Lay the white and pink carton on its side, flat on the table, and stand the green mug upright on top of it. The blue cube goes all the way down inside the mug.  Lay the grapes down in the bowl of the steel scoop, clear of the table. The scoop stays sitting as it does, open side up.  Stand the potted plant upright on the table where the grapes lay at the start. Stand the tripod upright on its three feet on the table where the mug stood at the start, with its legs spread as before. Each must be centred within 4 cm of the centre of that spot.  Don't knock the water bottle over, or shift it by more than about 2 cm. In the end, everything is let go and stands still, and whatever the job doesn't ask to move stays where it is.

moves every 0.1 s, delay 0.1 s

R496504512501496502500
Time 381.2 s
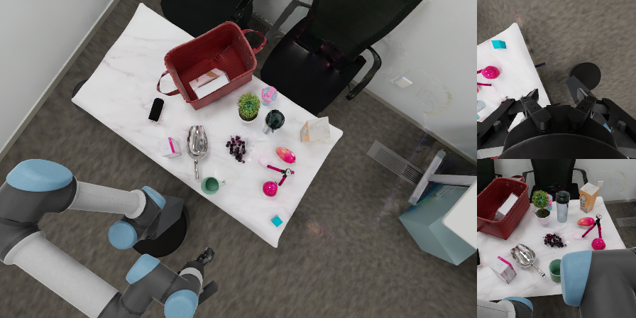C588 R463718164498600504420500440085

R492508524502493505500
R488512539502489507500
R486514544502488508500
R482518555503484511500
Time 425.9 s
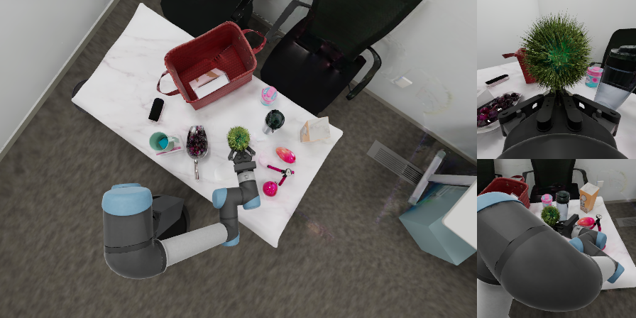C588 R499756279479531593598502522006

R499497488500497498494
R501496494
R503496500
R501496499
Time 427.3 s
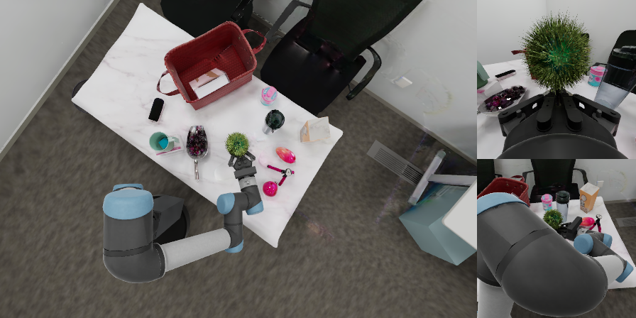C588 R499758275475531592596499526006

R499510500
R499507500
R499504500
R499503500
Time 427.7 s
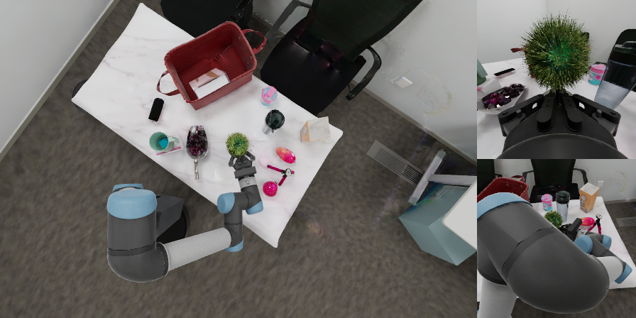C588 R499760275475531592596499526006

R499503500
R499502500
hold
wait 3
R500501500500500501530
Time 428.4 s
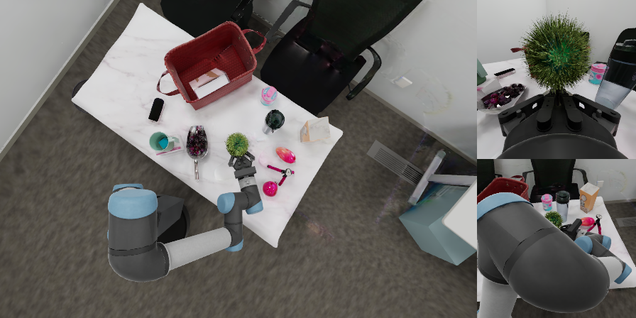C588 R498760275475531592596500526006

R500500500500500500530
R500500500500500500529
R500499500500500500518
R500499500500500500507
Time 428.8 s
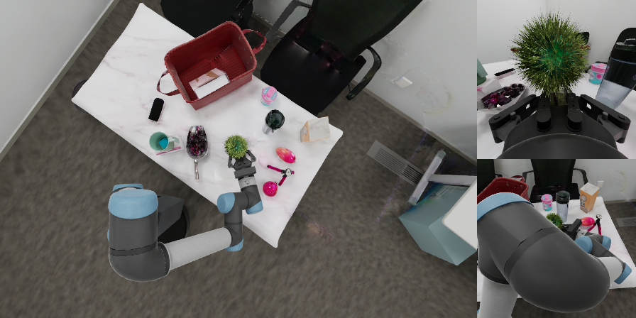C588 R498761275475531592596500526032

hold
hold
hold
hold
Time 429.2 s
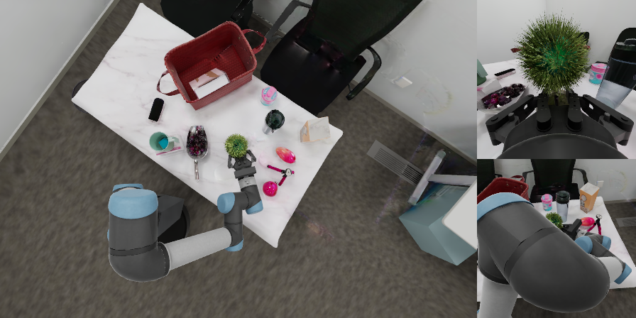C588 R498761275475531592596500526036

R503499491
R505498483
R510496465
R514495453
R524493440498503499500
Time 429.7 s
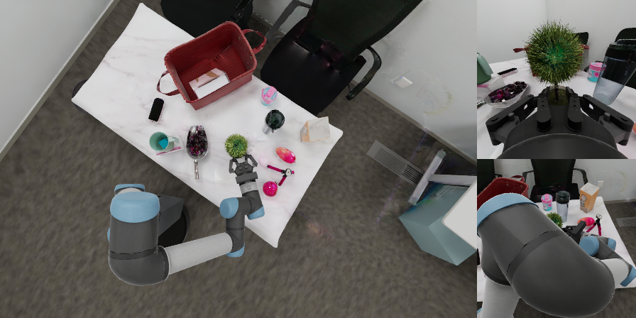C588 R500760267475531592596501526036

R530492437496506499500
R539491438493511499500
R545491442491513498500
R554495451489516499500
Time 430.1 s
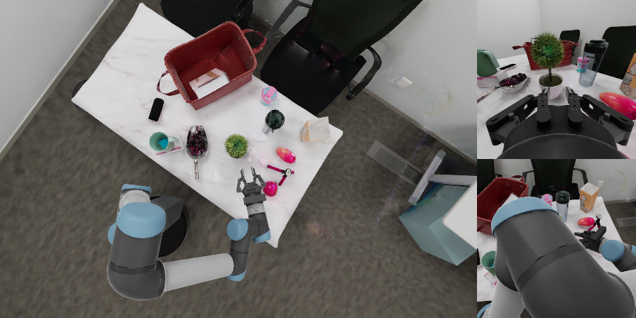C588 R512757245484536592598501517036

R560499457488516499500
R563504467489516500500
R564508472490515500500
R555510481492513501500
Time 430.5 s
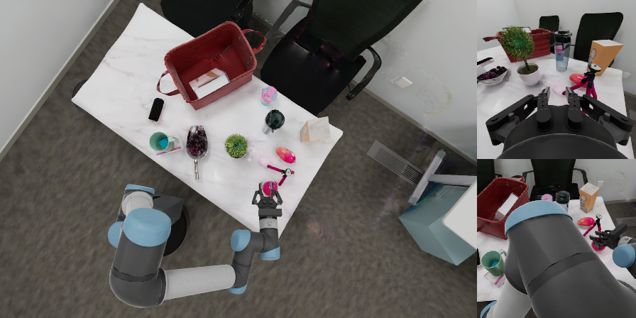C588 R534757230502549587600500497036

R548510485493511501500
R533508490495507501500
R525507493496505501500
R512505498498502500500
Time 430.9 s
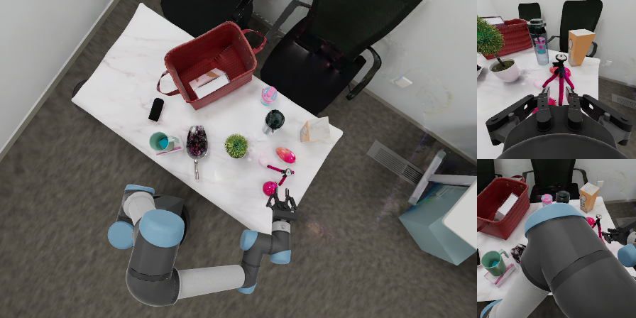C588 R550759225513556582599500484036

R505504500
R500503501
R500503501
R500503501
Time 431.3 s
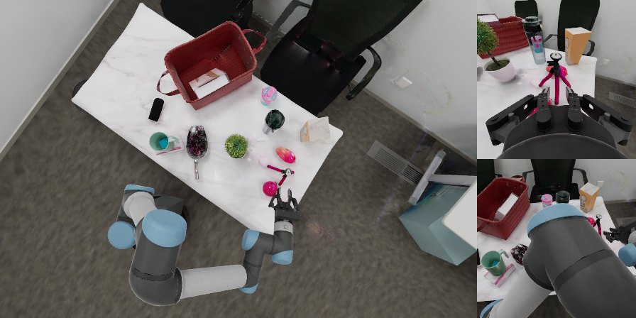C588 R553760224514557581599499483036

R500503501
R499502501
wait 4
R501504506
R502509512
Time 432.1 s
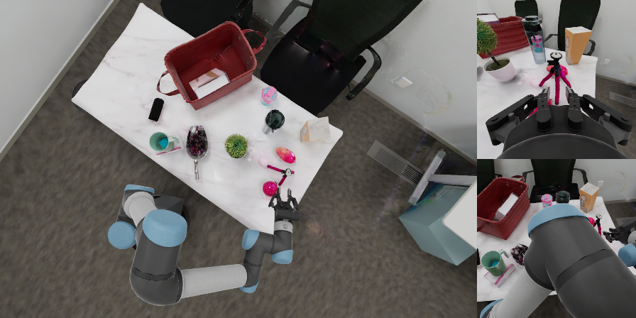C588 R553760225514557581599500483036

R503516522
R504520527
R504520527
R503517524
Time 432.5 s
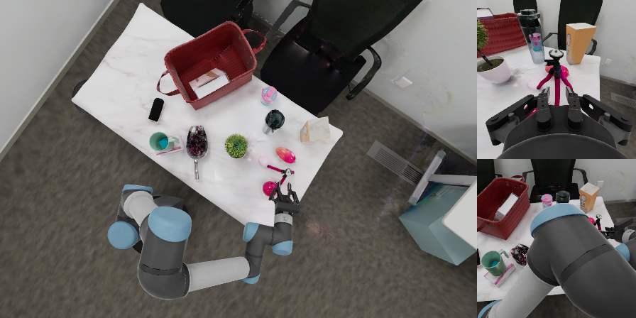C588 R554766232514557581599500483036

R503511517
R502508514
R502504507
R501501503
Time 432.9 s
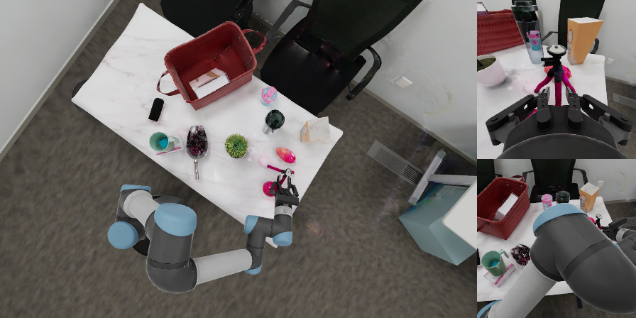C588 R555770238514557581599500483036

R501500500500500500464
R500499500500500500464
R501499500500500500466
R501499500500500500481
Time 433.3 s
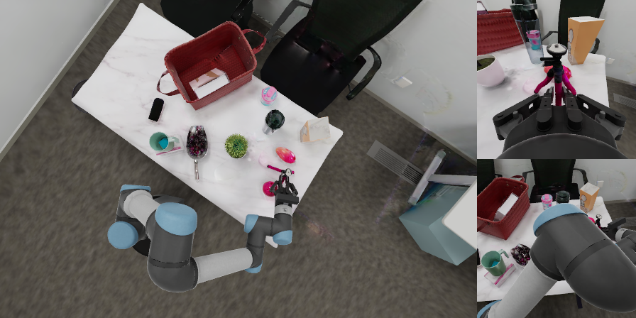C588 R555771239514557581599500483014

R501499500500500500491
R500499500500500500491
R500499500500500500491
hold
R500491500
R500482500
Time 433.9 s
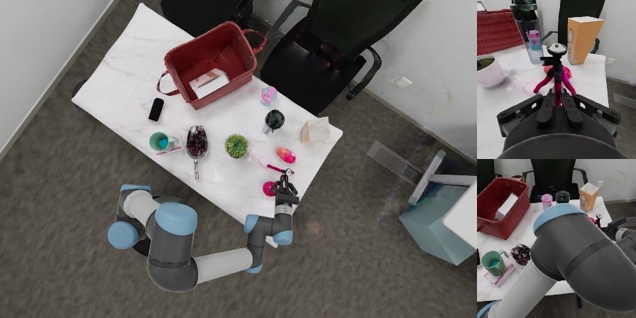C588 R555771239514557581599500483009

R500463500500496500491
R500450500500492500491
R480448496500484499491
R459456493500479499491
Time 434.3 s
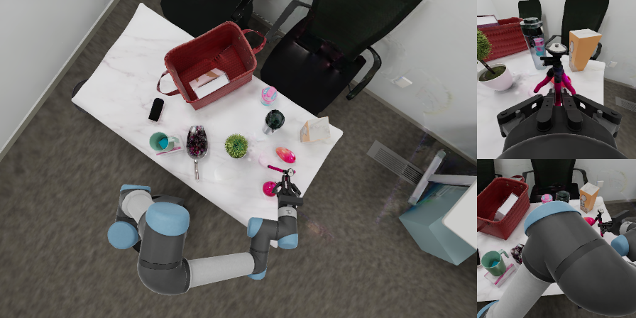C588 R554758239508557582599501490009

R439472489500476499491
R435483488500478499491
R430494486500480499491
R430497486500481499491
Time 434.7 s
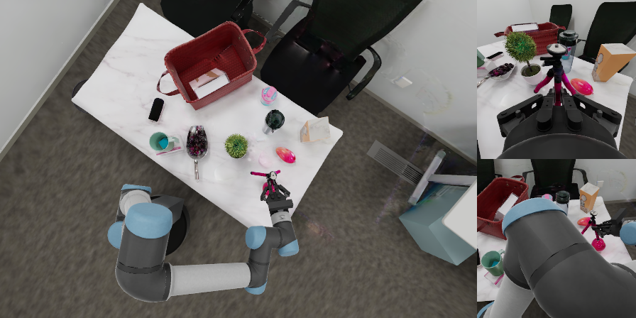C588 R533749236484557581598501518009

R429502486500482499491
R430506486500483499491
R431512486500486499491
R432516487500489499491
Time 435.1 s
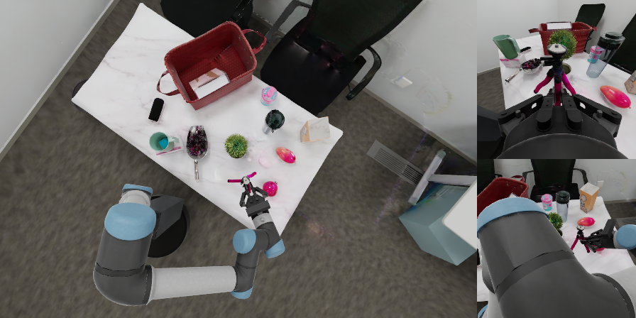C588 R507751231467557575592500540009

R435521488500492500491
R439523488500494500491
R451523490499496500491
R460520492
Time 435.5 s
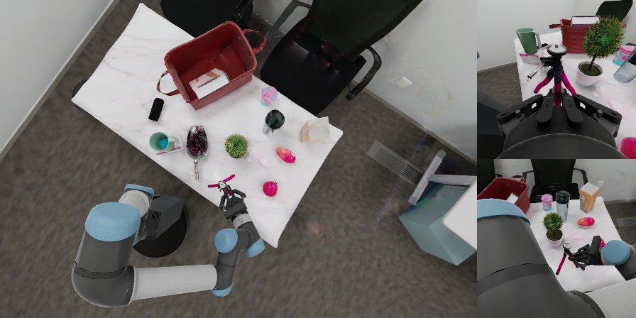C588 R483758226459557571587500549009

R472516494
R478512495
R489506497
R496502498
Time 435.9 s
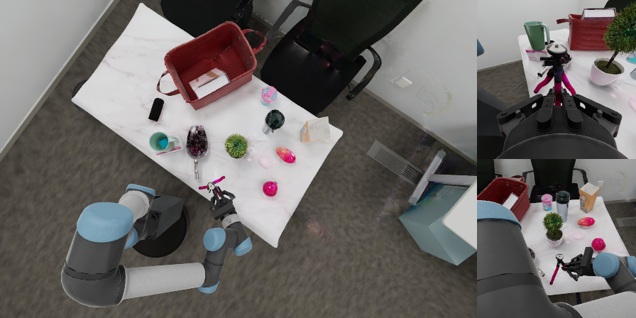C588 R473764225458557571586501550009

hold
hold
R500508499
R500515499
R500518499
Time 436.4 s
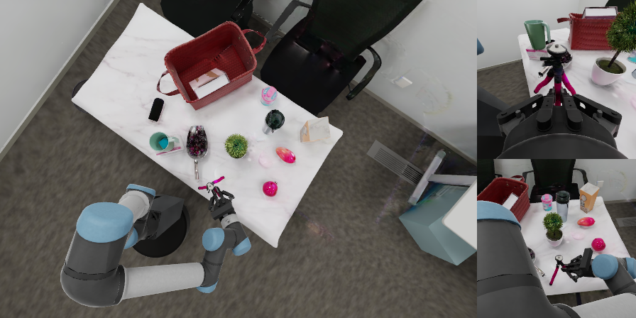C588 R473766224459558571586500550009

R499515499
R499509499
R499504500
hold
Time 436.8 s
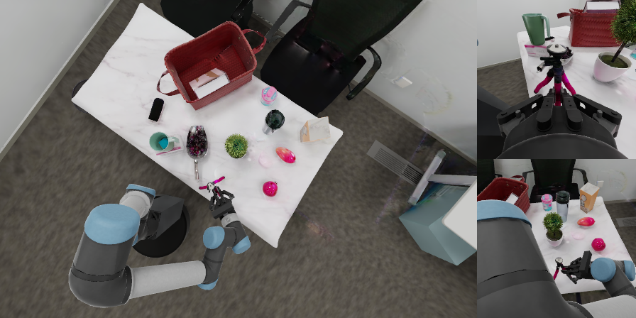C588 R473770224459558571586500550009

hold
R499501500501500500531
R499501500501500500531
R500500500500500500531
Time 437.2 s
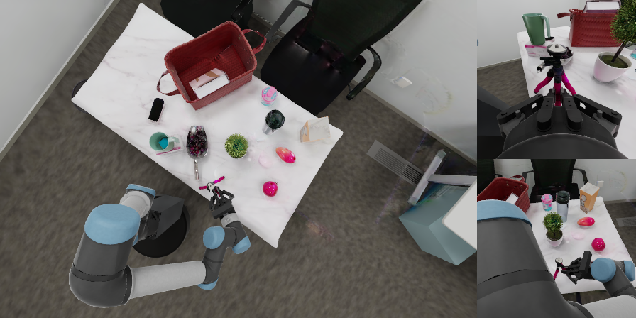C588 R473770224459557571586500550015

R500500500500500500520
R500500500500500500508
hold
hold
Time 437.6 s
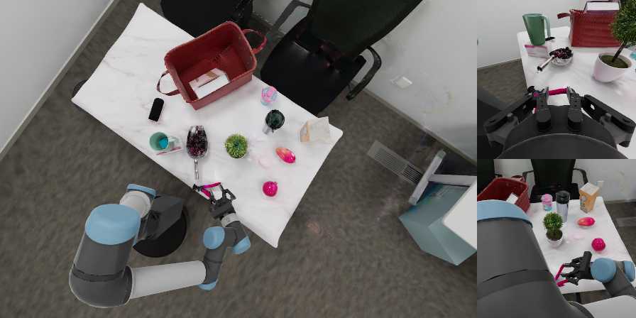C588 R473770224459557571586500550040

hold
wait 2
R504495493
R507490487
R514478474500500500505
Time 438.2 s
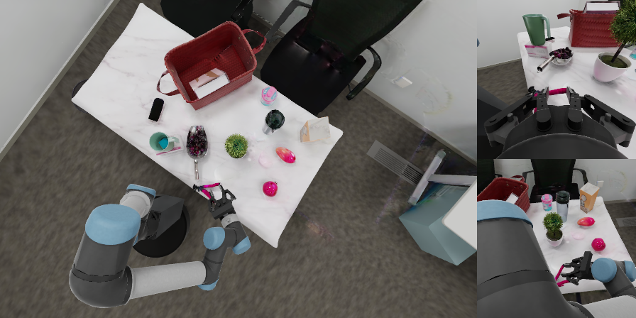C588 R473769223459557571586500550040

R519470467500500500505
R519462469500500499531
R514460477500500499527
R508467486499500499539
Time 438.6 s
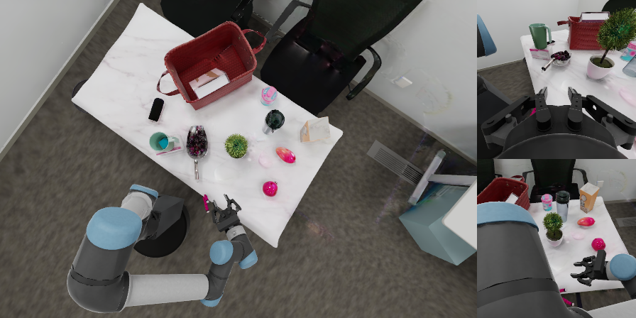C588 R479759213458557571586500550052

R506475490499500500527
R503487495500500500515
R502493497
R501498499
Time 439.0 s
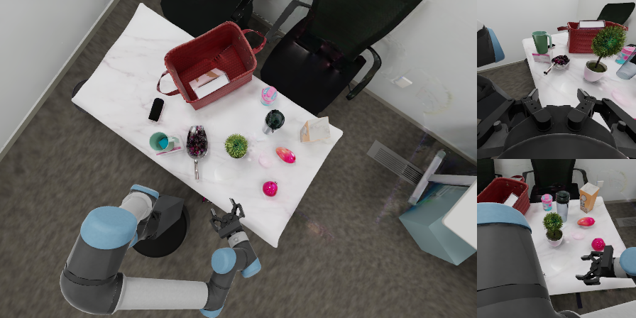C588 R481751210458557571586501550085

hold
hold
hold
hold
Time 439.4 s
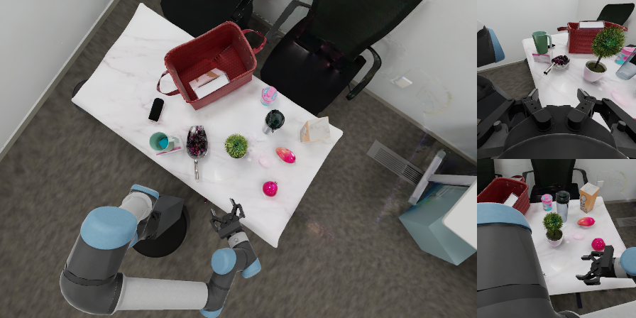C588 R481751210458557571586500550085

hold
hold
hold
hold
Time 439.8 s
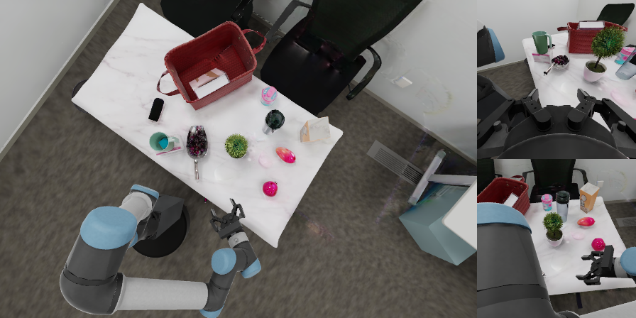C588 R481751210458557571586500550085

hold
hold
R500501492495499497500
R500501484491498494500
R499503467482497488500
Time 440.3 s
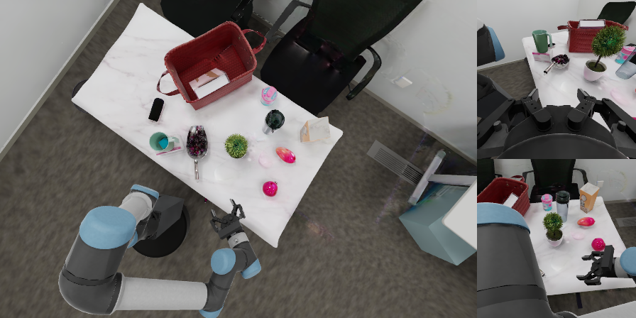C588 R481751208459560569586500551085

R498504456476496485500
R496510442469494481500
R494514436468493479500
R490522433469493479500
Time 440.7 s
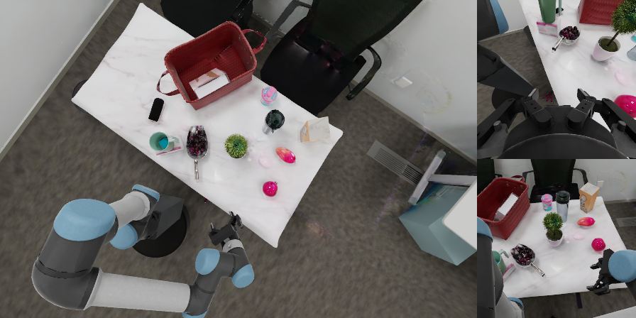C588 R481753191471585543583499556085

R487526433471494480500
R486529443477495484500
R486527452482495487500
R489521469488496492500
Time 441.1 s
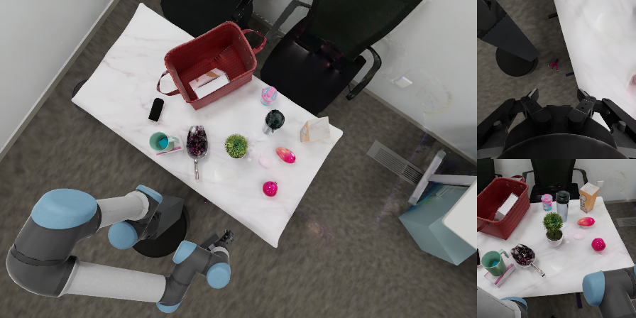C588 R477762168493599510578499563085

R491516477491498494500
R495508490496499497500
R497505496
R498502501
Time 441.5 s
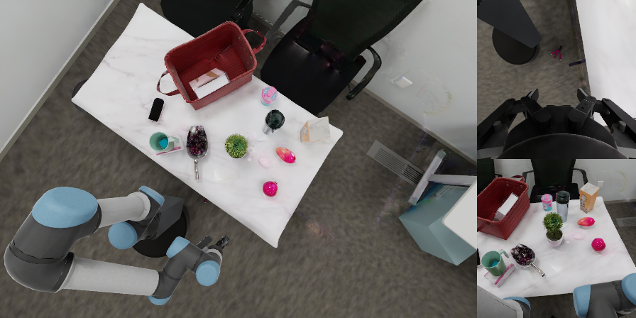C588 R475766160500600500576500565085

R498502501
R498502501
R498502501
R499502501
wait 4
R499509501501502501500
R498518501502504501500
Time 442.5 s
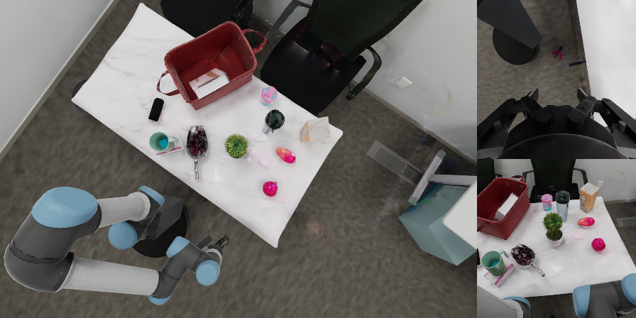C588 R475767160500600500576500565085

R497536503505508502491
R496546503506510503491
R495556504508512504485
R494556504507512503494
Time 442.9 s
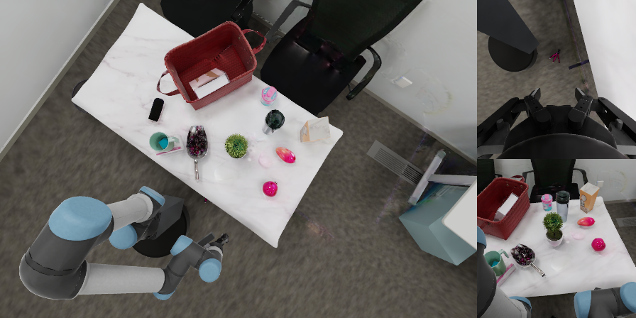C588 R473780162497600506582499557076

R494558504508512503488
R495557504507512503494
R495557504508512504487
R495557505507512503494
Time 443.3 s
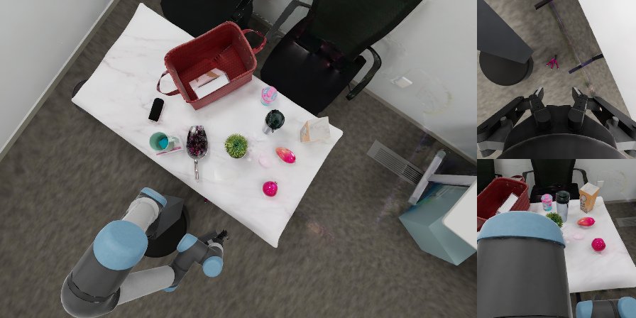C588 R471801163495599516590498544063

R494557505507511503489
R494556505506510502495
R493555505505509503490
R494555505505509502500
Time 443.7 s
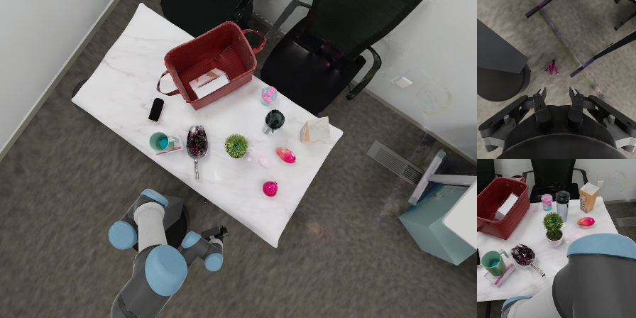C588 R469822165494597524595498532052

R493555506504508502493
R493554506504507501500
R493554506503505501495
R493553506503505501500
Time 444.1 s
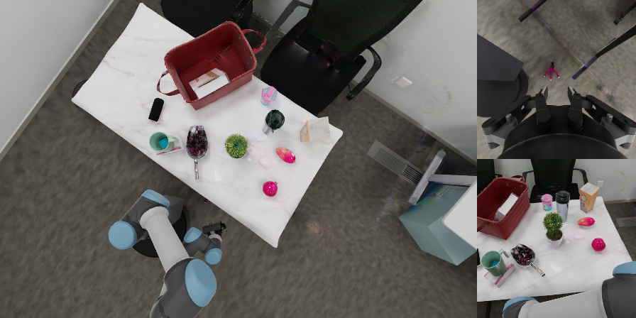C588 R466842168494595530597499523045

R492553507503504501500
R492552507502504501500
R492552507502503501500
R491552508
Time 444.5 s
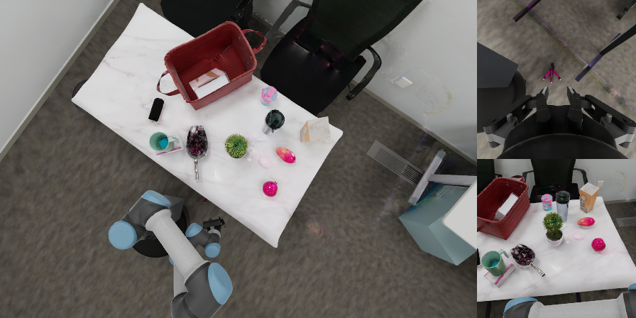C588 R463861170494594533598500518042

R491552509
R490552509
R491551509
R490551509
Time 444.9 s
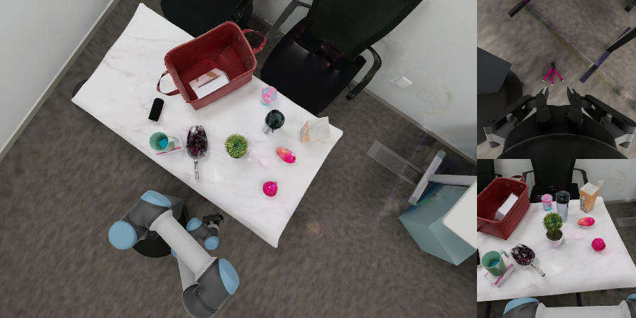C588 R460880174494594534599501517042

R491548508
R491545508
R494534506
R496526505
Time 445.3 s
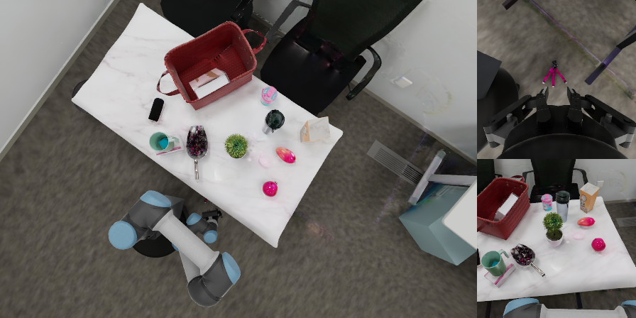C588 R456897177494594534599501517042

R499513502
R500506501
hold
hold
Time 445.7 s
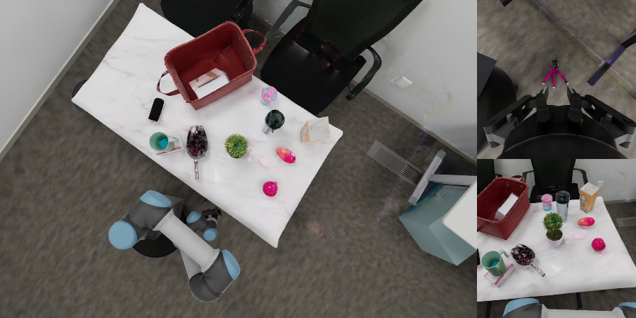C588 R455902178494594534599501517042

R501509502501496498500
R502518504502491496500
R503532508504483493500
R504539511505479491500
R504544513505476490500
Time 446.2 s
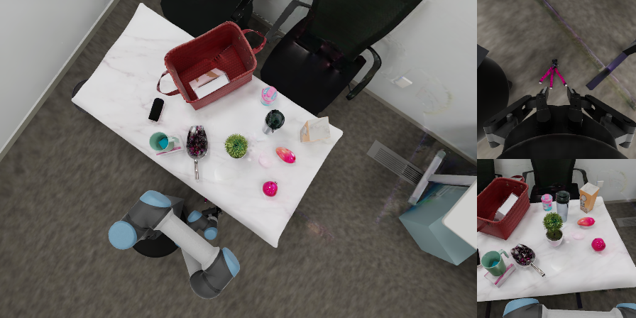C588 R456909179495593536595494530042

R504544513505476490500
R504545513505476491495
R503545514506476491495
R503543513506477491494
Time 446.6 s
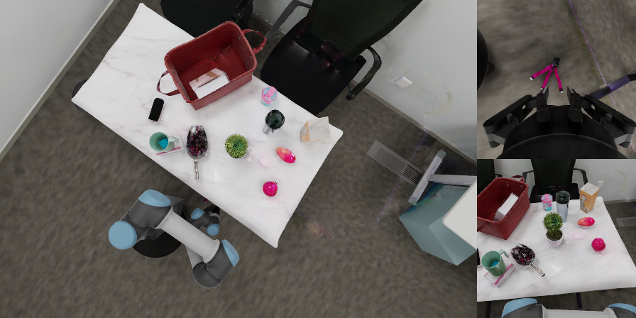C588 R458926183495591540580480556039

R503541513505478491500
R502533510504483493500
R501525508503487495500
R500512504502493497500
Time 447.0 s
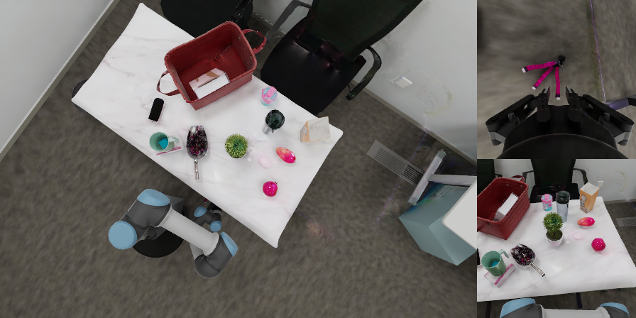C588 R459940187493590544561469573036

R500505503501497499500
hold
hold
hold
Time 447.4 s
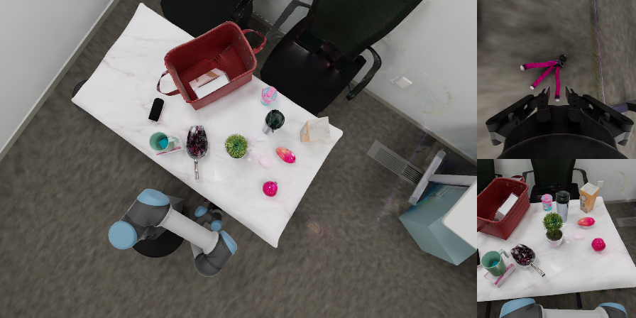C588 R459942188493589545557467575036

hold
R499509505
R499518509
R498528515
R497532517
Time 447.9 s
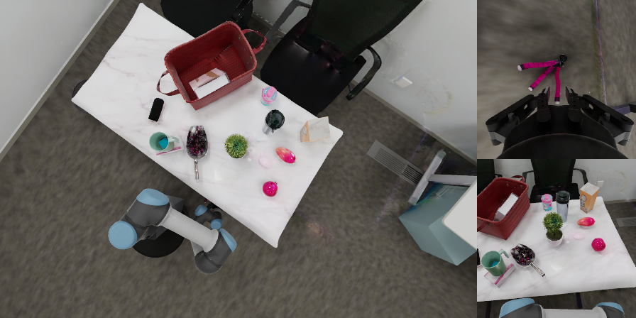C588 R459946190493589545557467575036

R497531517
R497528515
R498520511
R498516508
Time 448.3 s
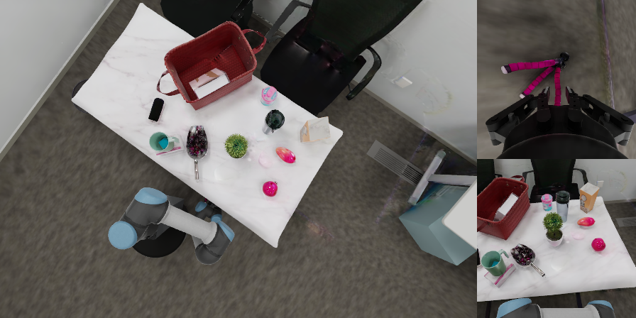C588 R458957195493589545557467575036

R499507504
R499503502
R500500501500500500464
R500500500500500500464
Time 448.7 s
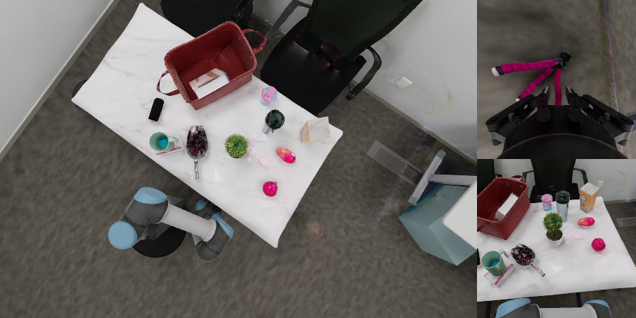C588 R458959197493589545557467575035

R500500500500500500466
R500500500500500500481
R500500500500500500492
R500500500500500500492
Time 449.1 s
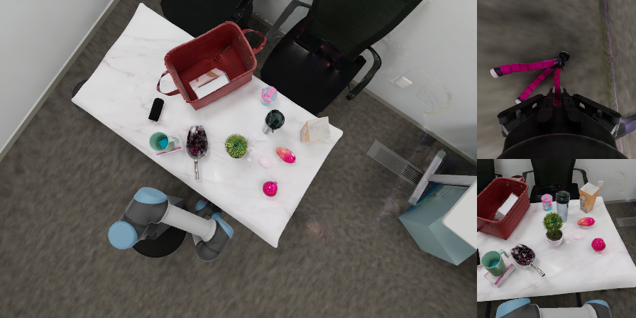C588 R458959197493589545557467575008

R500500500500500500492
hold
R500499499
R500498499
R501497498
R502497497
R502497497
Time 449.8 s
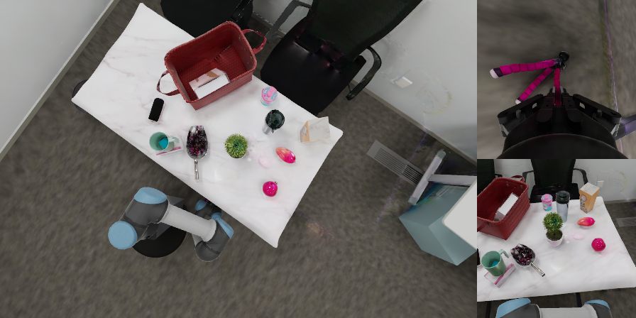C588 R457959197493589545557467575008

R502497497
R503497497
R503497496
R503496496
